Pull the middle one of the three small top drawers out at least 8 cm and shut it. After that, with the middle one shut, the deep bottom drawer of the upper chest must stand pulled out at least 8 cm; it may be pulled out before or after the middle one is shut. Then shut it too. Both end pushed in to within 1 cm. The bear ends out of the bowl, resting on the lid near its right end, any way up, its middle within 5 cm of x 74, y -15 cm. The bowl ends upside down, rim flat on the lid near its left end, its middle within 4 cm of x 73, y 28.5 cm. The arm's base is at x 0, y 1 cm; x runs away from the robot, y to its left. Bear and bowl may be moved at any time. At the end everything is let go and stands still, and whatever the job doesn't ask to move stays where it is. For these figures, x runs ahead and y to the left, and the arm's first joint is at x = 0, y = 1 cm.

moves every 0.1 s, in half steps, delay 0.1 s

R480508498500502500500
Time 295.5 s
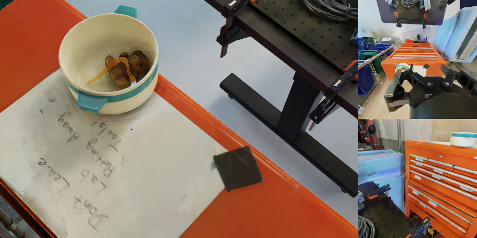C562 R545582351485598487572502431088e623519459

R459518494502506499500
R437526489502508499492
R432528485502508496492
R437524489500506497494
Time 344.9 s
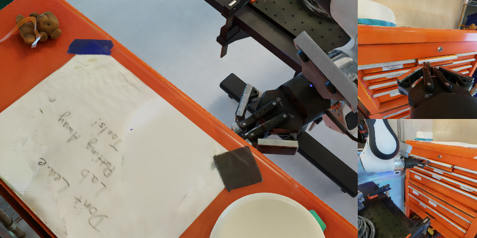C562 R519667328415508449448500586009e606550392

R489500486
R491500489
R491500489
R491500489
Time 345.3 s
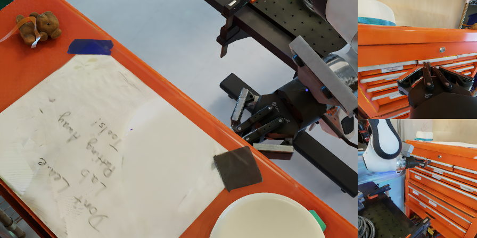C562 R517667326415508449448500586009e605550391

R493500491
R493500491
R495500494
R496500495
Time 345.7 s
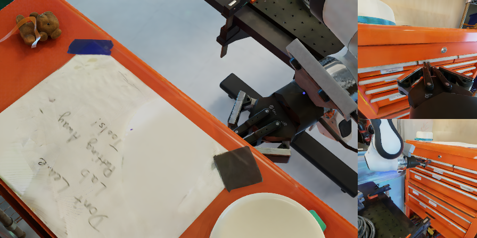C562 R516667325415508449448500586009e605551391

R496500495
R496500495
R496500495
R496500495
R496500495
R496500495
R496500495
R496500495
R496500495
R496500495
R496500495
R509504511491502489500
R520506525481504479500
R526508533474506474500
R523508533473508476500
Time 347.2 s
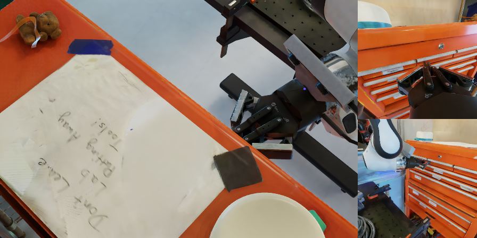C562 R518669328415512449451513586009e604549392

R512516521474508474500
R504520515474508474500
R499520511473506473506
R498522507473506473506
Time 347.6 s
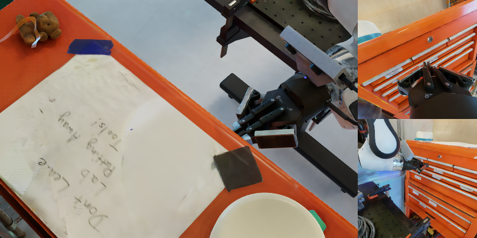C562 R520672332415518451461539584010e602547394

R498522507473506473507
R498520504473506476500
R499522506473506476505
R498524507473506473500
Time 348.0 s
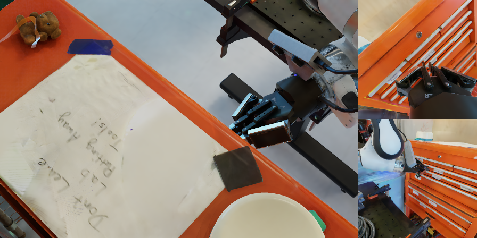C562 R519677333416525451475561575018e598547395

R497526505473506473500
R497524505473506473500
R498526504474506474505
R498526504474506474505
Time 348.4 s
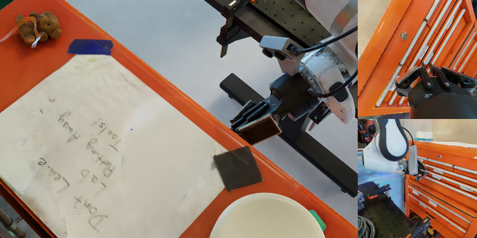C562 R518682335419532450492578562022e594548396

R493524501476506476505
R493526501476506476500
R492528496477504477500
R491530495477504477500
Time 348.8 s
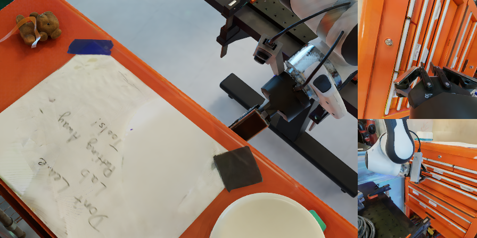C562 R517687335423536448510588547027e589550396

R488528492479504481500
R488522492485504484500
R494518492488502489500
R499510496492500493500
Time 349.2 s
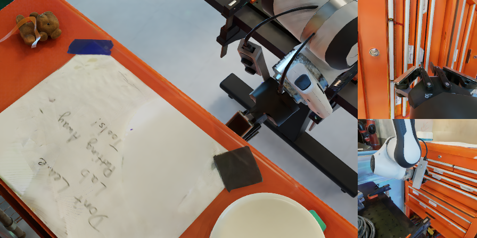C562 R514692334426539446523591534027e584553396

R498510497492500493500
R495510497492502493500e504508492
R493512495492502493500e503512490
R497514492493500491500
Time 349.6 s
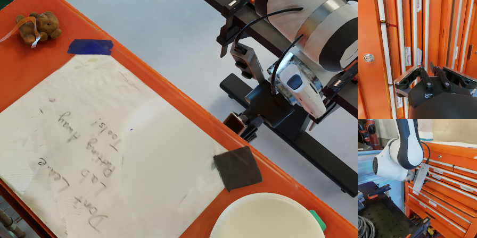C562 R513694333427540445528592528027e582555395

R498510494494500492500
R494504499
hold
R506500498
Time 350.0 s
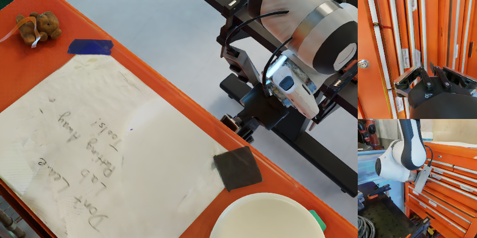C562 R512696333428541444532591525027e582556395

hold
hold
hold
R492504493
R486506488
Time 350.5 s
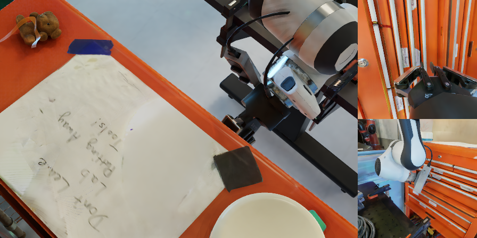C562 R512696332428541444532591525027e582557395

R486508488
R488510492
R488506492
R488506492e508512488
